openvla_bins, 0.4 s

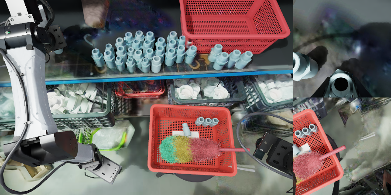R 356 146 481, 23 -1 97, 88 43 -20, 98. L -323 -192 607, -26 -26 93, 92 -35 16, 24. Camera 800, 0 -42 -91

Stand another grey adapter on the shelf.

128 128 128 128 128 128 255 127 128 128 129 127 127 119
